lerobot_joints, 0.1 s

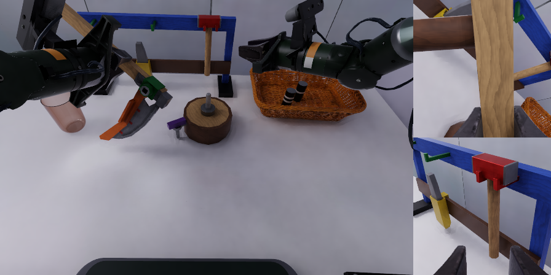R joints 3 115 -57 -60 -55 33, 463 -122 192, 64 74 -23, 75 -66 -3, 29. L joints -30 83 -31 -27 -28 -41, 362 135 212, 87 -31 -39, 17 -56 81, 20. Camera -19 -18 439, 65 -3 -76, 0 -100 3
{"right_j1.pos": 3.2, "right_j2.pos": 114.6, "right_j3.pos": -56.6, "right_j4.pos": -60.5, "right_j5.pos": -55.0, "right_j6.pos": 32.8, "right_grip.pos": 29, "left_j1.pos": -30.1, "left_j2.pos": 83.3, "left_j3.pos": -31.2, "left_j4.pos": -27.2, "left_j5.pos": -28.2, "left_j6.pos": -40.6, "left_grip.pos": 20}

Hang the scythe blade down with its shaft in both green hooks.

{"right_j1.pos": 3.2, "right_j2.pos": 114.6, "right_j3.pos": -56.6, "right_j4.pos": -60.5, "right_j5.pos": -55.0, "right_j6.pos": 32.8, "right_grip.pos": 30, "left_j1.pos": -29.7, "left_j2.pos": 87.1, "left_j3.pos": -35.5, "left_j4.pos": -29.1, "left_j5.pos": -39.5, "left_j6.pos": -49.3, "left_grip.pos": 0}
